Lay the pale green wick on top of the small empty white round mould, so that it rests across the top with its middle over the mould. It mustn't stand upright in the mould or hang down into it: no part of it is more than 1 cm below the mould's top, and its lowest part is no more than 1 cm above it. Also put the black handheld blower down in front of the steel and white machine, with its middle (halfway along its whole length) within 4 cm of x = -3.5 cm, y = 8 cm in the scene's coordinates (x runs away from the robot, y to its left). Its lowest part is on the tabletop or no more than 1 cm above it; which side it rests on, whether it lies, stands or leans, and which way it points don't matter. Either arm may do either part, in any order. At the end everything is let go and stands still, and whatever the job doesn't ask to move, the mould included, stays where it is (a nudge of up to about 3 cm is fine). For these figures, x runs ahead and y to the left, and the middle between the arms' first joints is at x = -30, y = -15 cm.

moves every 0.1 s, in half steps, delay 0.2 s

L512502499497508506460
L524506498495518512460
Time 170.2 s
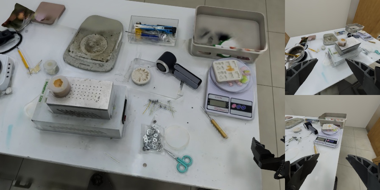C562 R587671306491559580600504508079e557654189 L409636312542558570585501448079e402631198

L522504498497516512466
L520506498497514512486
L526508498495518514495
L532508497493522515500e467460511
L532508497495522516500e467460511
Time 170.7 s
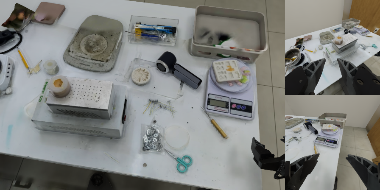C562 R587671306491559580600504508079e557654189 L414637312545565562577507437032e398626200

L528508497495522516500
L528508497495520516500
L530506497495520516500
L532506497495522516500
L530506499495522516500
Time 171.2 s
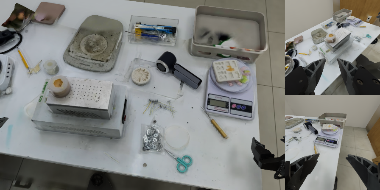C562 R587671306491559580600504508079e557654189 L421639311546572551565512425032e391619204

L528508497495522516500
L530508497495522516500
L530506497495522516500
L530506497495522516500
L530506497495522516500
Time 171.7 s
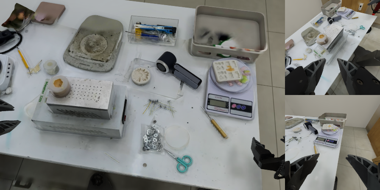C562 R587671306491559580600504508079e557654189 L428641310544581539548516414032e384613211

L530508497493522515500
L528508497495520516500
L528508497495520516500
L531508495495522516500
L520506498497514510500
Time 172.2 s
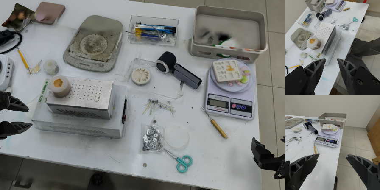C562 R587671306491559580600504508079e557654189 L435642310539588527529517406032e379606222

L518506498497512510500e495496536
L522508496495516512500e494492546
L532506497495522514500
L520506498497514510500
L520508498497512510500
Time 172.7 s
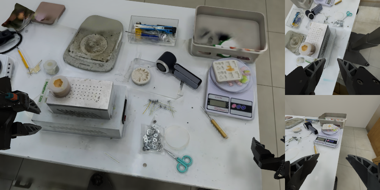C562 R587671306491559580600504508079e557654189 L441644309533593519513515402032e377602233

L524510496497516512500
L529512495497520514500
L521510494497514510500
L521510494495514510500
L525512494495516512500
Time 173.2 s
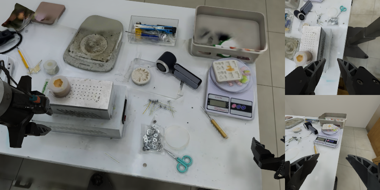C562 R587671306491559580600504508079e557654189 L446646309526596513499513401032e376596244

L527514494497518514500
L522514496497516512500
L522514496497514512500
L522514496497514512500
L525516494497514512500
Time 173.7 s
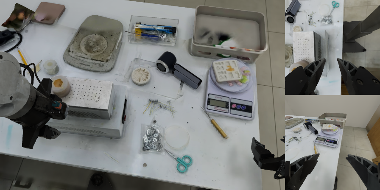C562 R587671306491559580600504508079e557654189 L452649307517598507484510402032e378591255

L525516494497514510500
L516512497497510508500e515470532
L514514497499510508500e515466530
L516514497501510508500
L521516494499512508500
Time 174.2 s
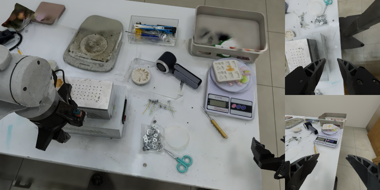C562 R587671306491559580600504508079e557654189 L458652306510599503473506404032e382585266

L523518492497512510500
L523520492497512510500
L516516495499510508500
L515516493499506506500e522476524
L517520494500506504500e524474524
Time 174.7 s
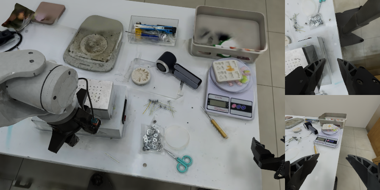C562 R587671306491559580600504508079e557654189 L463656305503600502463503407032e388579276

L515522493501508506500
L515522493501508506500
L517522490499508506500
L519522488500506504500
L519522490502506504500
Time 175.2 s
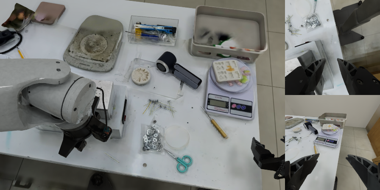C562 R587671306491559580600504508079e557654189 L467661303499600502458502409032e394576282

L515518491500506504500
L515520491500506504500e528488523
L515522493502506504500e530488525
L513524493502506504500
L515524491502504504500
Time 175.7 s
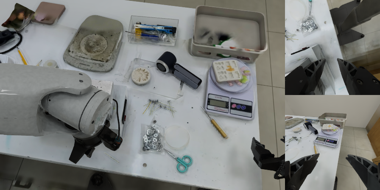C562 R587671306491559580600504508079e557654189 L471666301496600503454501411032e400575289

L515526491502504504500
L517524492502506504500
L517524492500506504500e538490524
L515520493e536484519
L508522499502504502500
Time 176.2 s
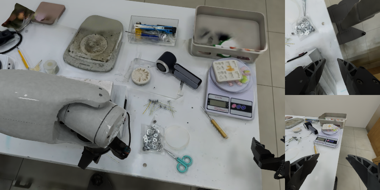C562 R587671306491559580600504508079e557654189 L476673299493600504449500414032e408576295

L506526501
L506530497502502502500
L506528499e535492517
L506524497500502502500e537482515
L502520504
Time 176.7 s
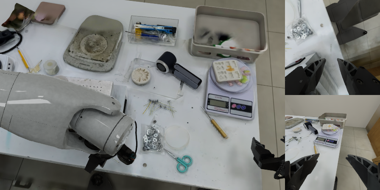C562 R587671306491559580600504508079e557654189 L478679298492599506448501415032e413577299

L504520502500502502500
L504518498500502502500
L504516498e531484511
L504516498500502502500e535478509
L499512506
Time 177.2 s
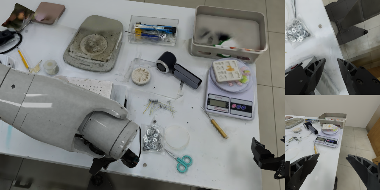C562 R587671306491559580600504508079e557654189 L479684297491599505447500415032e419576302

L499510506
L500512502
L500512502e528478503
L500510500e534470503
L497506508
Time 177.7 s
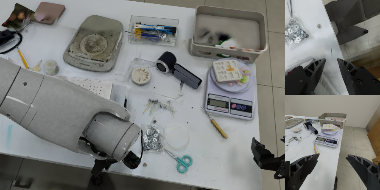C562 R587671306491559580600504508079e557654189 L479686298490599506446500416032e423574303

L497506506
L500506502e524480500
L500508502e532476501
L497504508
L497504506
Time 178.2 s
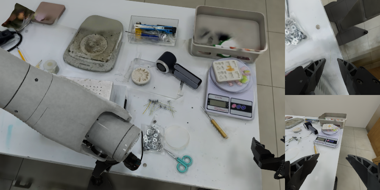C562 R587671306491559580600504508079e557654189 L480688298490599505446499416032e429569303

L502506502
L502506502e530482499
L500506500e534476499
L497504508
L497506506
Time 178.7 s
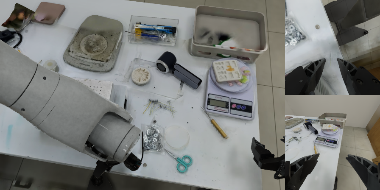C562 R587671306491559580600504508079e557654189 L480690298490599506446500416032e433566303

L500506502
L500506500e526486498
Le524484498
L497498508
L499498506
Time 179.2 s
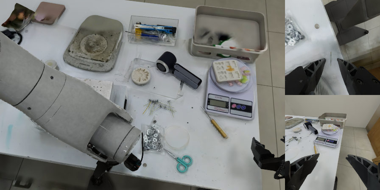C562 R587671306491559580600504508079e557654189 L480691298490599505446499416032e437564303

hold
hold
hold
L500502502502502500488
L500506502502502500488
L500506500500502500493
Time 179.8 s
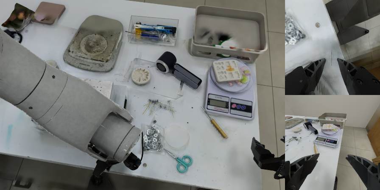C562 R587671306491559580600504508079e557654189 L479691299490599506446500416030e438563303

L500506498e522492500
L500504498e524488498
L498504504
L500504504
L502506502
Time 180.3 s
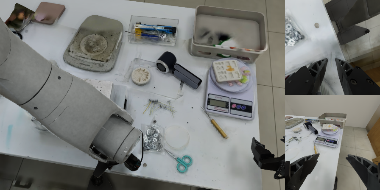C562 R587671306491559580600504508079e557654189 L480692299490599507445500417021e441562303

L502508500502502502500
L500506498e520496500
L500504498e518492498
L500504502
hold
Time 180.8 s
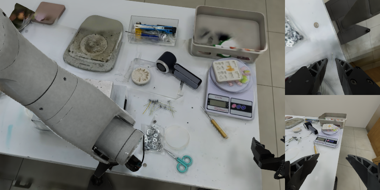C562 R587671306491559580600504508079e557654189 L480693299489599507444500417021e443562303

L500504500
L500506498
L500506498
L500506500
L500500500
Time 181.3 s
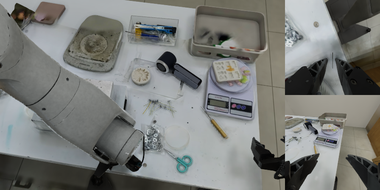C562 R587671306491559580600504508079e557654189 L480694299489599508444501417021e445562303

hold
L500498500
hold
L500500500500500500479
L500500498500500500479
L500500498500500500491
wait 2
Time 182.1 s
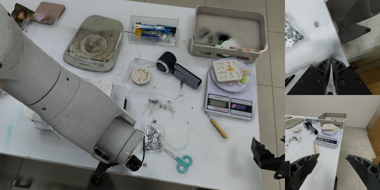C562 R587671306491559580600504508079e557654189 L480694299489599508444501417000e445562303

hold
L500468498
L500436498
L504404504
L504392504
L507390515502502498500
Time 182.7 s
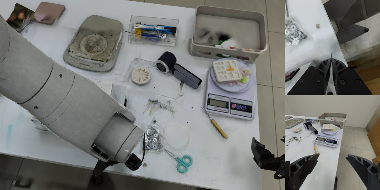C562 R587671306491559580600504508079e557654189 L479686298488599507444499417000e443556299

L510392523502506498500
L521410558504516496500
L530428585504524496500e492476473
L531436599504524498500e501490488
L535436596502524498500
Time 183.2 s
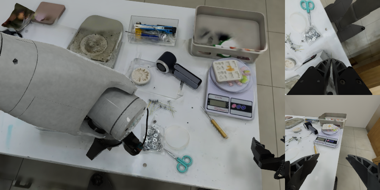C562 R587671306491559580600504508079e557654189 L482662304489599507437499423000e437539286

L533436595502524498500
L532438593502524500500
L525450577502518500500
L521462558502514498500e505510513
L511482531502508498500e497510510
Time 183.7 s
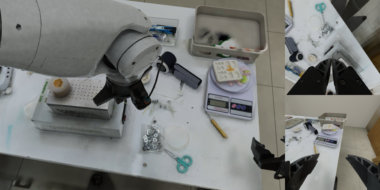C562 R587671306491559580600504508079e557654189 L489647326492599510421499439000e439538284

L505494511
hold
hold
L499502510e500504504
L493512533498496496500e499512514
L482526565499494492500e498524526
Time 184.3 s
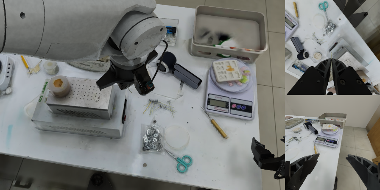C562 R587671306491559580600504508079e557654189 L491643332493599511418500443000e439540286

L463542595499492488500e495536536
L441556615499490488500e492548541
L412570628501488490500e490560547
L384580630503490494500e490568547
L356586619502492498500e488574545
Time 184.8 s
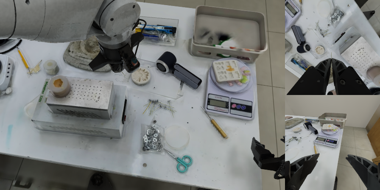C562 R587671306491559580600504508079e557654189 L484652352501599511420507440000e439547293

L336588605502494502500e486578541
L323584586501496506500e487580537
L323574564501498510500e485578531
L333560543499502512500e486572523
L353546525497504514500e486564517
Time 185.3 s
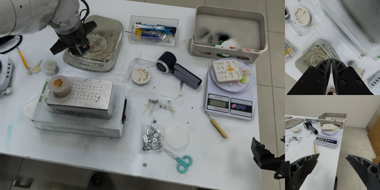C562 R587671306491559580600504508079e557654189 L449672378502599512422509438000e436565303

L378534513497504514500e489554511
L411522506497504510500e491540507
L444512503497504506500e494524503
L472504501e498510502
L490500501
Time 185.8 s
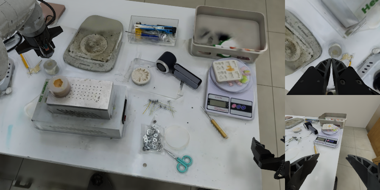C562 R587671306491559580600504508079e557654189 L420681383494599510419501442000e433578307

L496500502
hold
hold
hold
hold
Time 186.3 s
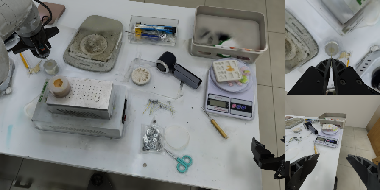C562 R587671306491559580600504508079e557654189 L418682383493599510418500442000e433579307

L503500494
L505500490
L509500489
L509500489
L507500493502500502500
L505500494
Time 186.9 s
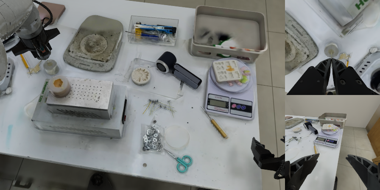C562 R587671306491559580600504508079e557654189 L419682381493599510419500442000e433577307

L507500493
L505500492
L507500495
L507500495
L505500494e490494497
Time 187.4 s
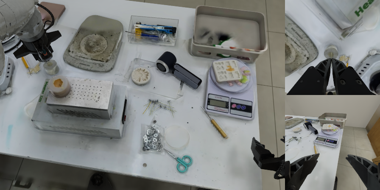C562 R587671306491559580600504508079e557654189 L420683379492599510419500442000e433575306

L505500494e488496497
L504500496
L502502496
L498502496
L501504494
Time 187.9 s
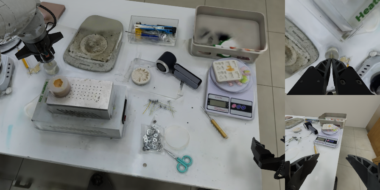C562 R587671306491559580600504508079e557654189 L421683378492599510418500442000e433574306

L500502496
L501502494
L500502496
L500504496
L500504496
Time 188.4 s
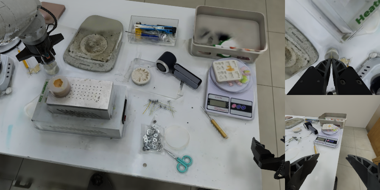C562 R587671306491559580600504508079e557654189 L422684377492599510418500442000e433573305

L500502496
hold
hold
hold
hold
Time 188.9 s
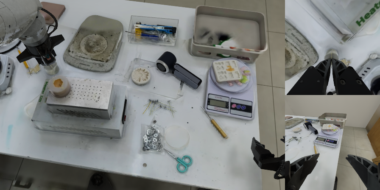C562 R587671306491559580600504508079e557654189 L422684377492599510419500442000e433573305

L498500500500500500516
L498500500500500500516
L498500500500500500512
hold
hold
hold
